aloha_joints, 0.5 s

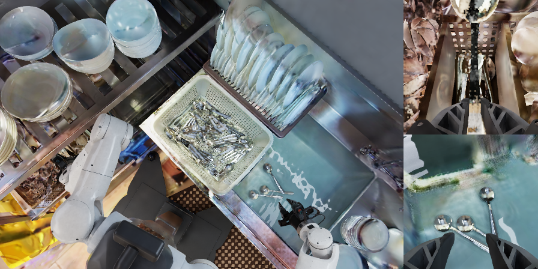R joints 23 9 -45 -90 43 10 51, 353 -427 181, 38 45 -81, 77 -64 0, 37. L joints 2 -79 125 -128 98 -18 -52, 91 534 112, 13 66 -74, 97 -24 -3, 10. Camera 233 -88 1367, 19 9 -98, 45 -89 0
[0.029, -1.383, 2.187, -2.234, 1.704, -0.318, -0.910, 0.13, 0.404, 0.150, -0.778, -1.566, 0.744, 0.170, 0.890, 0.44]

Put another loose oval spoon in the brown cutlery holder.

[0.039, -1.379, 2.187, -2.200, 1.738, -0.291, -0.866, 0.00, 0.404, 0.150, -0.778, -1.566, 0.744, 0.170, 0.890, 0.45]
